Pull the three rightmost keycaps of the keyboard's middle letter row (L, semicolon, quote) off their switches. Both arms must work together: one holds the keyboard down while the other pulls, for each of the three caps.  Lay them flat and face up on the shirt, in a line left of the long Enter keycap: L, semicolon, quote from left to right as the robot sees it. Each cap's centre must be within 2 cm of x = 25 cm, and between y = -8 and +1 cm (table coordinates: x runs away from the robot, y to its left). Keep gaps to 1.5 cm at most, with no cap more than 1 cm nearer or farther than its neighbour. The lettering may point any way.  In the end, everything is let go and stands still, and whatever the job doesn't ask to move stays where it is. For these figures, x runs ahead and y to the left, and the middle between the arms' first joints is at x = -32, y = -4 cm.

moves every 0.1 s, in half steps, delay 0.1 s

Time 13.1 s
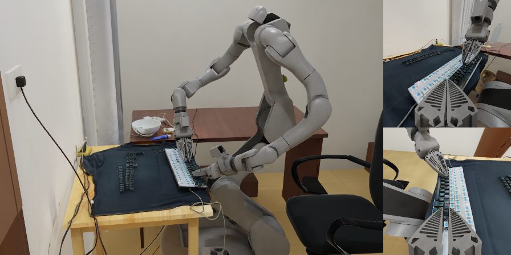C520 R490707703513582444403500477014e542617803 L498706667430546555562501578000e622612620

R498488500 L504508498
R498482500 L504508496
R498478498 L504508496
R498482498 L504508498
R494484499 L502506498
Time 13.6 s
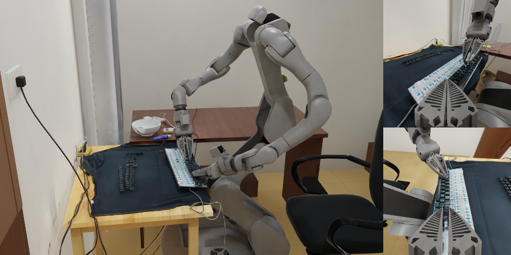C520 R490703702513582444403500477014e542616804 L498706667430546555562501578000e622612620

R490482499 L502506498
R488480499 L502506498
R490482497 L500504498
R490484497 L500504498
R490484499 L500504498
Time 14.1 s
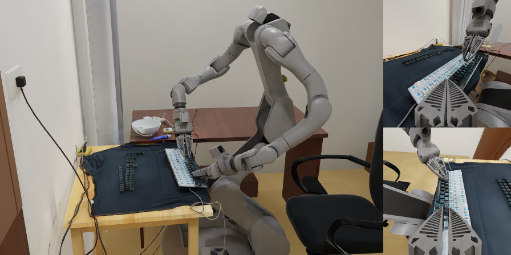C520 R489701702514582444403501477014e541615805 L498706667430546555562500578000e622612620

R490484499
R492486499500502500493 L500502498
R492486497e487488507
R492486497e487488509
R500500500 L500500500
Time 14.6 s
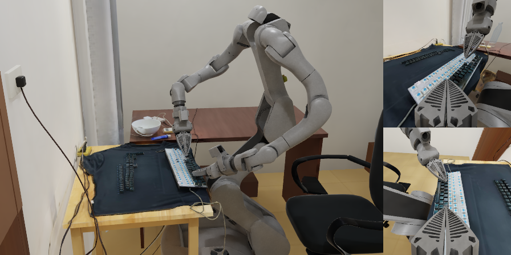C520 R488698702514582444403501477000e540614805 L497706667431546555562500578000e622612620

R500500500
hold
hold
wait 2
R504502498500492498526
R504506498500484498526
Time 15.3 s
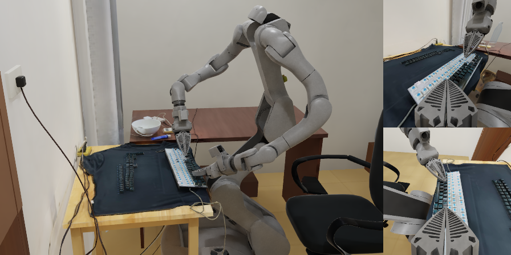C520 R489699703515582445403502476011e539613805 L497706667431547555562500578000e622612620

R496508498500482502516
R494504497500486502500
R496504498500486502500
R496506498500486502500
R496506498500486502500e469488493
